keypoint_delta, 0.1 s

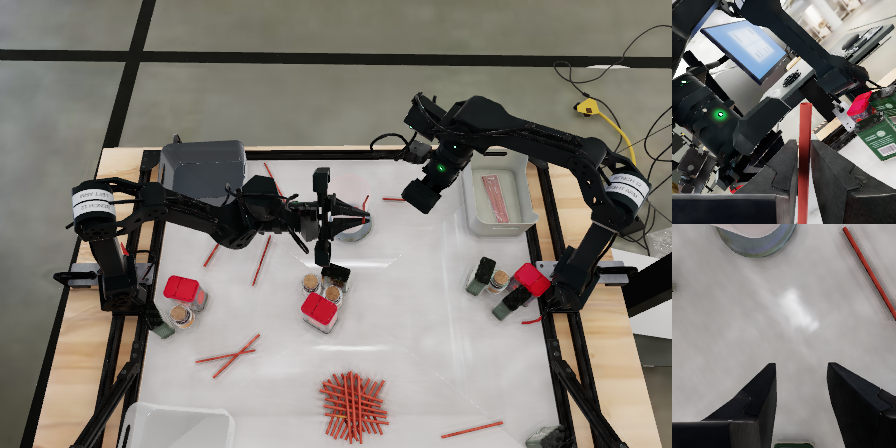R 175 904 480, -24 96 -14, 58 26 78, 25. L 45 825 399, 100 -5 -3, 1 68 -73, 6. Camera 1049, -1 91 42, 100 1 0

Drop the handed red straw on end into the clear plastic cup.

R487524519521508497516503513 L492507523500488499500501494
